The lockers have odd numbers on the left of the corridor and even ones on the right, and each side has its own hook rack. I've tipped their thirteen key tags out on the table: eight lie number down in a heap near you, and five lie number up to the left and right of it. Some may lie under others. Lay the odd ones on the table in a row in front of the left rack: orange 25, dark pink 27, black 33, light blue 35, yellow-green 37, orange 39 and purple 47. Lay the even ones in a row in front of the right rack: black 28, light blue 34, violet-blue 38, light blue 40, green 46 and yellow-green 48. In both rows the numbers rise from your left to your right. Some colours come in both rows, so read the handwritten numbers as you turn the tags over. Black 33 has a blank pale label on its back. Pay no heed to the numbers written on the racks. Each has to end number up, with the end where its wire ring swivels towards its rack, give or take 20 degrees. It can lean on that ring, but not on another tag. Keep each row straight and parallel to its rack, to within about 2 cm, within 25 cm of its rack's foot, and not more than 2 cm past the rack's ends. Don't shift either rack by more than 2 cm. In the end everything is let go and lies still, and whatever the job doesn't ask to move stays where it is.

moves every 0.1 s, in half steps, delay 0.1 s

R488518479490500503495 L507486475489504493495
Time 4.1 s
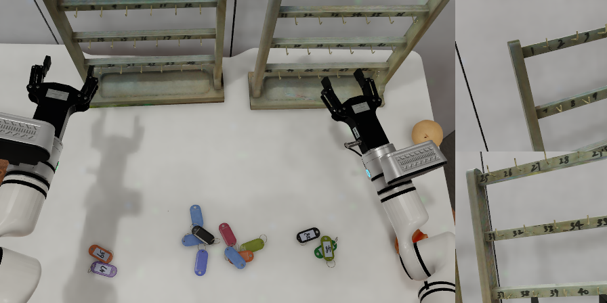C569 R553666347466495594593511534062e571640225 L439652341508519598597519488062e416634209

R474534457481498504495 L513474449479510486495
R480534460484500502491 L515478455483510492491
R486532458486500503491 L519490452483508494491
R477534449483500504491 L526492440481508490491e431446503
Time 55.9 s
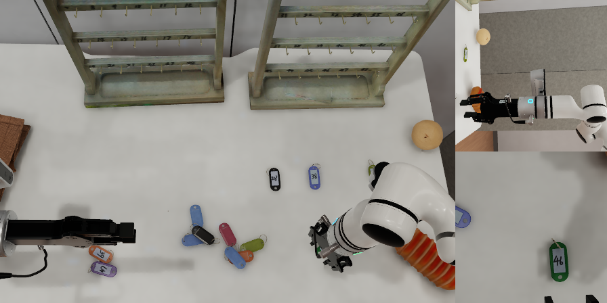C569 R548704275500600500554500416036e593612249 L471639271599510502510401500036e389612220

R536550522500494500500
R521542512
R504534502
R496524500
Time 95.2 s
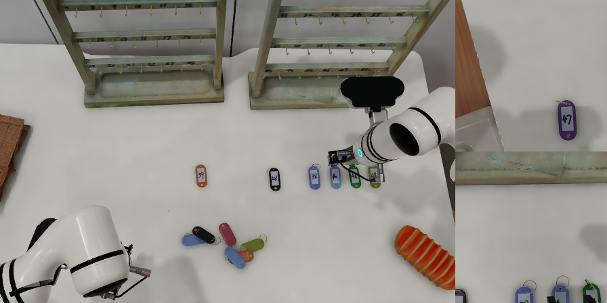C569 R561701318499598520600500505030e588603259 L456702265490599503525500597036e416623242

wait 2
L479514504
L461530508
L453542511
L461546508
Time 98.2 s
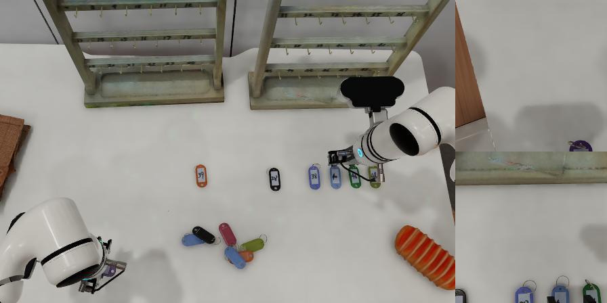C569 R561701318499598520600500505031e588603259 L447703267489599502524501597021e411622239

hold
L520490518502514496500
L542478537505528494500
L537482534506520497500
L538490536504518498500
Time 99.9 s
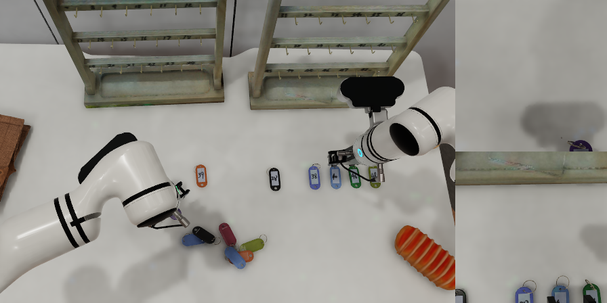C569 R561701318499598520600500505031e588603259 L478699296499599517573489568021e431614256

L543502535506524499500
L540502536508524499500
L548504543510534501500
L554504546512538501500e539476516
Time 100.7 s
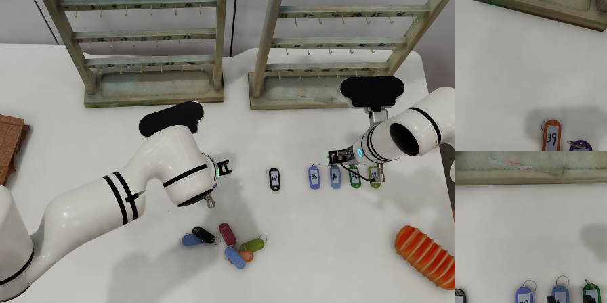C569 R561701318499598520600500505031e588603259 L496702312509595529596484523021e444608261

L531518527515536506500
L519528514510520503500
L506536505
L498538502
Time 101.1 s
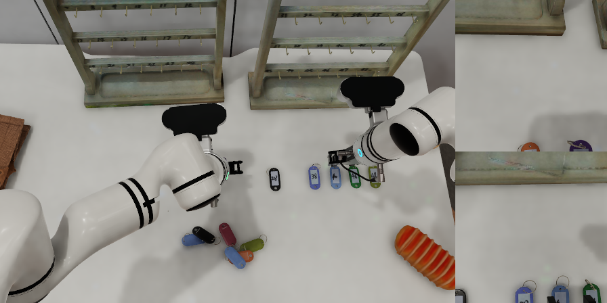C569 R561701318499598520600500505031e588603259 L501706316513593534599485503021e449609259

L500534502e527502493
L502524500e523496496
L502514504
L500508502
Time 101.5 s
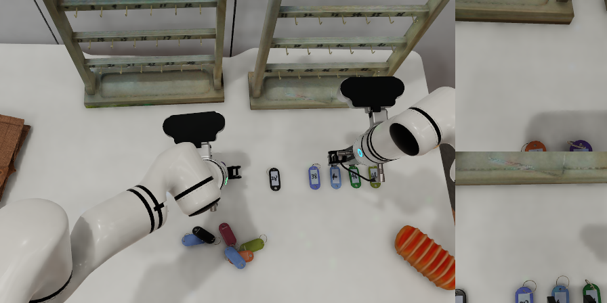C569 R561701318499598520600500505031e588603259 L501713316512593534599485503021e453610258

L502504502
L502502502500500500514
L504500502500500500510
L504498502500500498506
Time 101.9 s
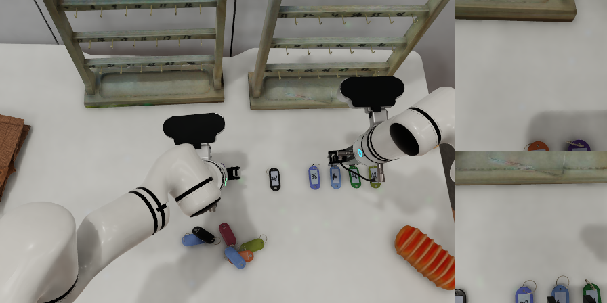C569 R561701318499598520600500505031e588603259 L501714316512593534599486503027e455611257

L504498500
L502492502
L500488502
R478490482498494500500 L492466497498502498500
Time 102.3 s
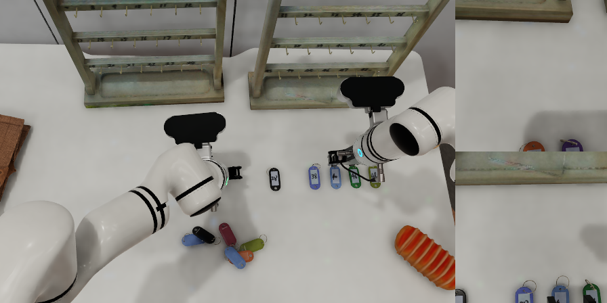C569 R561701318499598520600500505031e588603259 L502713316513593534599485503031e453610258

R455478465494488497500 L489444491496502496500e434462537
R463482472496490498500 L486456497e449464531
R460488476498490498500 L482464484497506492500
R456492463496490498500 L477458473494508485500
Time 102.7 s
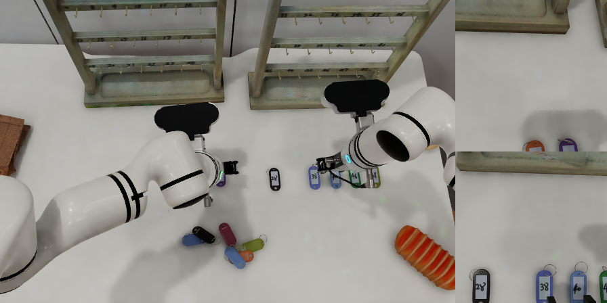C569 R554698313499598518599499510031e587602260 L500704315517593533598482502031e443605263

R438492455494488499500 L461452472494506483500
R457496469496490498500 L476468477495504487500
R455498469496490498500 L474472475495504487500
R448498462496490498500 L472466465494506483500
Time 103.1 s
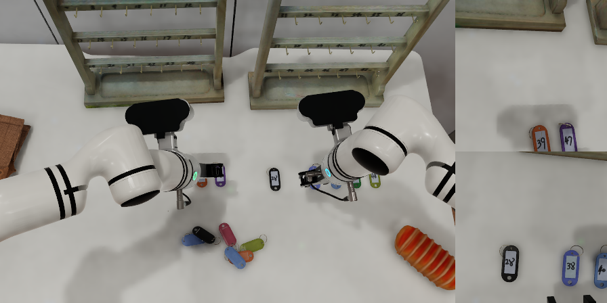C569 R545697306500599515599498516031e584602261 L494696310527592528596473498031e427601263

R435498453494488499500 L458462463492506483500
R455500469496490500500 L473474473493504487500
R455502469496490500500 L472476475495502487500
R450502461496490498500 L468470464494506483500
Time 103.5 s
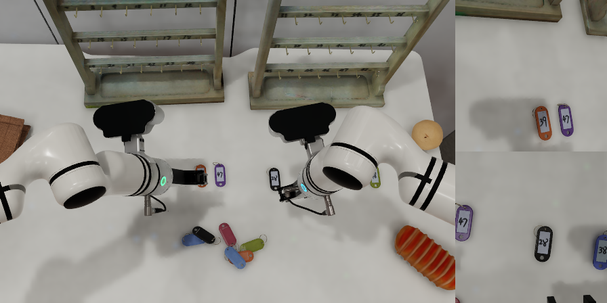C569 R535697299500599512597498522031e580602264 L488690304537590523593463495031e412598260

R435502451494488499500 L454468461492506483500
R455502467496490500500 L468478475493502487500
R455504469496490500500 L471478473493502487500
R450504461496490500500 L466470464494504483500
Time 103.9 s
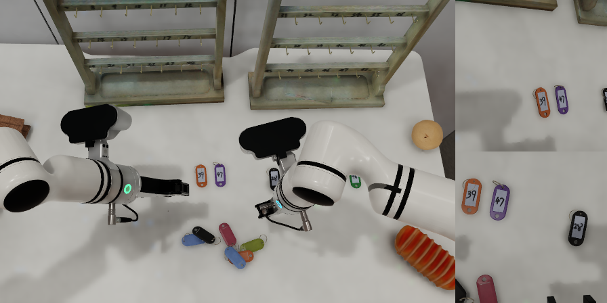C569 R526697292500600509596498528031e573604265 L481685297547587517588454493031e400596253

R435506453494488499500 L454466461492502483500
R459504470496490500500 L470480475493500489500
R468504477496492500500 L472480475493502489500
R474506479496492500500 L471474471494506485500
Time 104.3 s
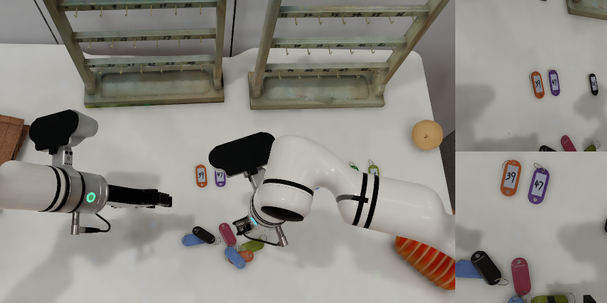C569 R516698285500600506594498534031e566605267 L475679291556582512583445491031e392595245

R470508477496490500500 L463476474493502487500
R476506481498492500500 L472480477495500489500
R482504484498494500500 L480484482495500491500
R485506488496494500500 L484486484495502491500
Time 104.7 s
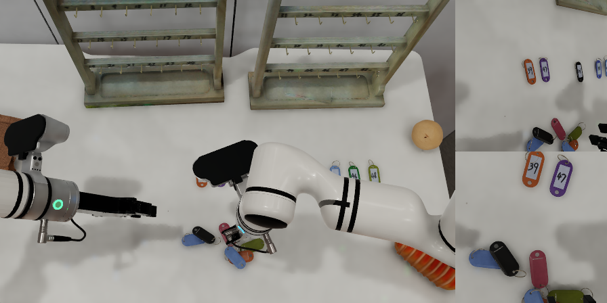C569 R511699282499600504592499539031e562606267 L469675286563578507578438491031e387595238

R489508491496494500500 L485488488495502491500
R489508491498494500500 L487490491495502491500
R489508491498494500500 L491490493497502492500
R489508491498494500500 L493490491497502492500
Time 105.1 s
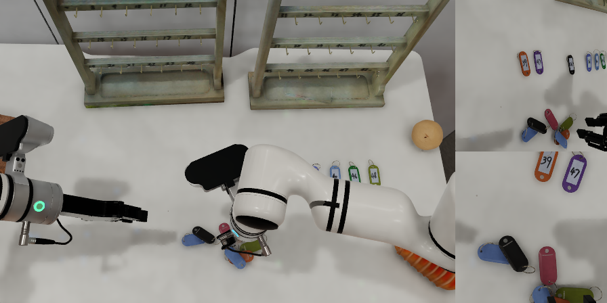C569 R510700280500600502590499543031e560607267 L467673284567574504574433490031e386596236

R489508491498496500500 L491490491495502491500
R489506493498496500500 L493492491495502493500
R492502495 L496496496
R496500498
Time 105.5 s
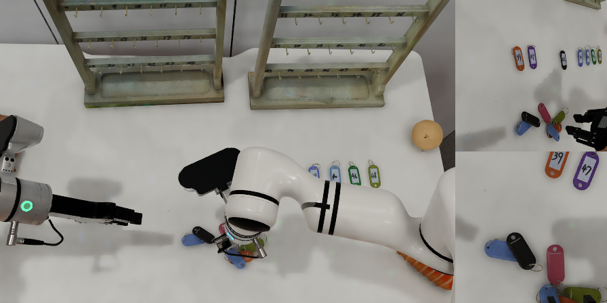C569 R508701279500600501589500545031e558608267 L465671282571571501571430491031e386597235

hold
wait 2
R491512513
R483524528
R478528536
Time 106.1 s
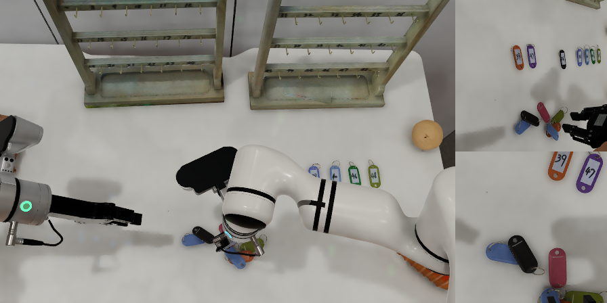C569 R507703281500600500589500546031e556608267 L465671282571571501570430491031e386597235

R476526536
R479530530
R483536524
R489536511
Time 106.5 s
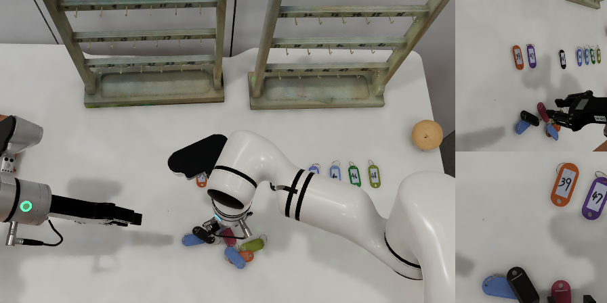C569 R503709288500600501589499546031e549610266 L465671282571571501570429491031e386597235

R494530501
R498522498
R502518500
R502514500
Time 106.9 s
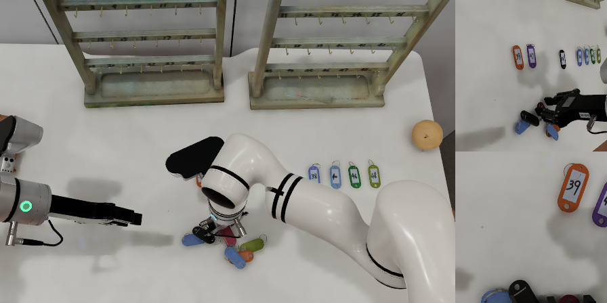C569 R502714288500600500589500546031e545612264 L465671282571571501570429491031e386597235

R502510500
R502506498e496492504
R502504500e495490506
R502502502500500500495
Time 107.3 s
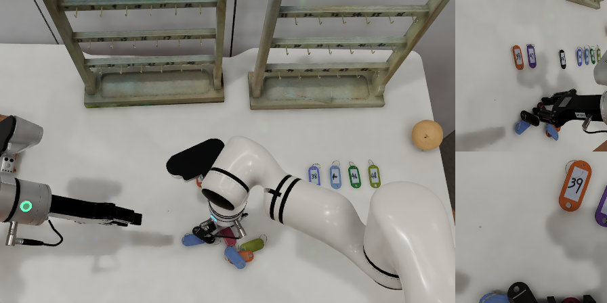C569 R502716288500600500589500546030e544612264 L465671282571571501570429491031e386597235

R502504500500500500495
R502504500500500500491
R502504500500500500491
R504502502500500498491
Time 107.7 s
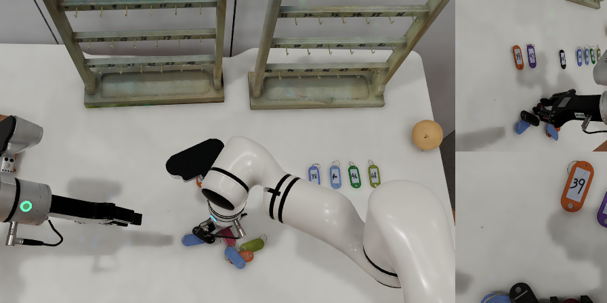C569 R502716288499600500589500546023e544611264 L465671282571571501570429491031e386597235

R502498504500500498493
R499498508500500500495
R497496512500500500495
R493494513500500500506e481486504
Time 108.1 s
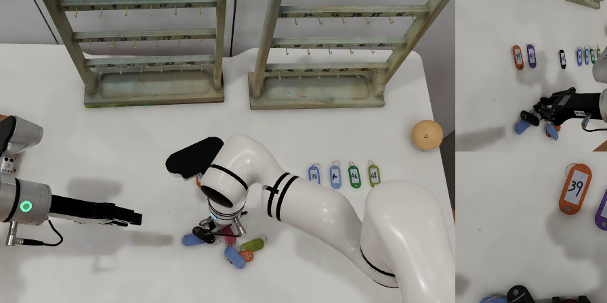C569 R502716289500600500589500546020e543611264 L465671282571571501570429491031e386597235

R491494513e479484504
R495478514
R497466510
R499448508
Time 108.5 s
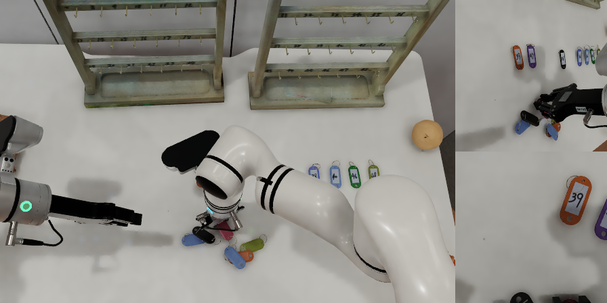C569 R500713291500600500589500546020e541608265 L465671282571571501570429491031e386597235

R501434508
R501456506
R503484506
hold
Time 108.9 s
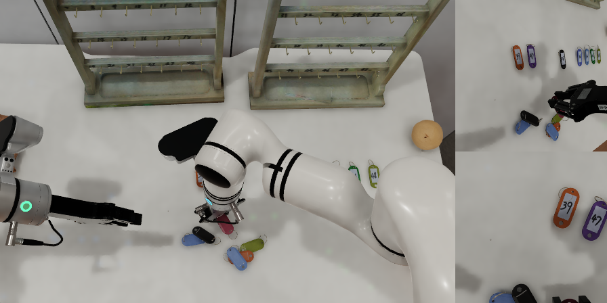C569 R500704292500600500589500546020e544603268 L465671282571571501570429491031e386597235

hold
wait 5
R500488500503492510500 L504494498492492495506
R498476500506484523500 L510488499485486490506
R504466502507480529500 L512482497481482488500
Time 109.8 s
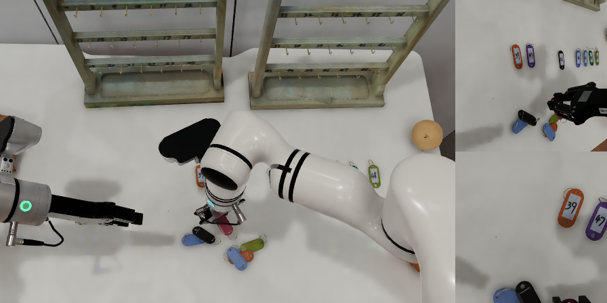C569 R499702291495600501586504550020e549602269 L466670282572569501569428496034e386598234

R504460502509478529500 L514480497479482488500
R502456500511480529500 L517478496479484488500
R502458498511480529500 L517478496479484486500
R503458494513480530500 L515478495477484486500
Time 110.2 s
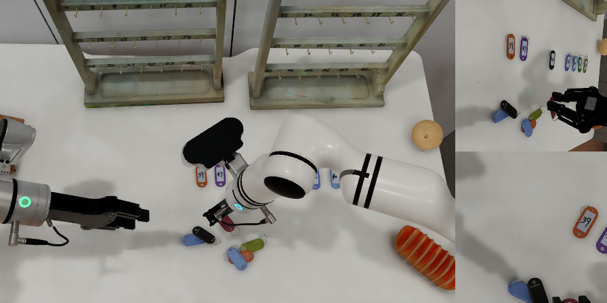C569 R499694291474596505575517564020e568601268 L469665281578562500561423515036e386599233

R503458494515482530500 L515480495477484488500
R503458492515482530500 L515480495477484488500
R503460492515482530500 L515480494477486488500
R501460492517482528500 L515478494475486487500
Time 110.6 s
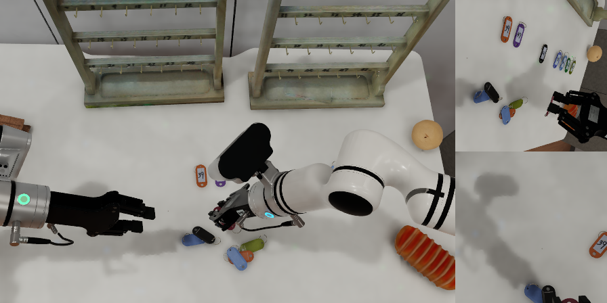C569 R498686289453588509559524577020e585601261 L472661280584554500551421535036e386600232

R501460492517484528500 L517478496475486487500
R501458490517486528500 L517480496475488487500
R503460490517488528500 L515480495475488487500
R501460488519488528500 L515480495475488487500
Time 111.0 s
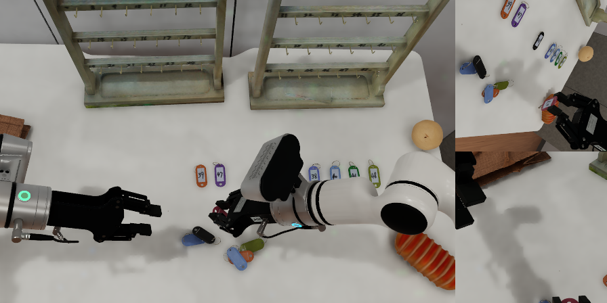C569 R498677287435575512543522588020e597604251 L476656279589546499540425553036e386601231

R501460488519488528500 L517480496475490487500
R499460488521490528500 L517480496475490487500
R499460490521492528500 L516480498475490487500
R497460486519490528500 L516480498473490487500e503498506
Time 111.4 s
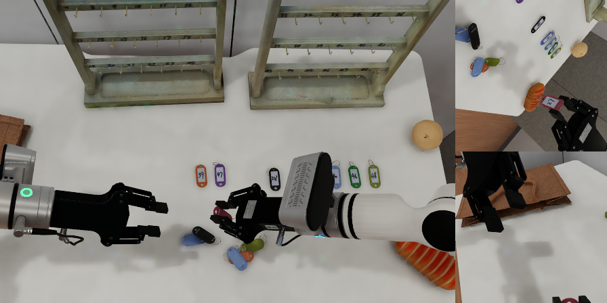C569 R497668285420558516529513595020e603610238 L479652278593537498528433568036e387602231

R499460486519492528500 L516482498473492487500e503498508
R497460488521494528500 L516482500473492489500
R497460488521494528500 L518480498473494489500
R497460488521494528500 L519480496473494487500
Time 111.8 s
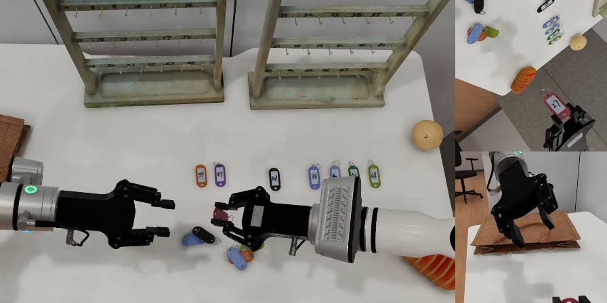C569 R497659282410539518519500598020e603619225 L482647278596528498518446582036e387603232

R497462490521496526500 L518482498475496489500
R497476494512498519500 L512490499485498494500
R496480496510500515500 L510490501488498495500
R498478496513500513500 L508490501486498495500
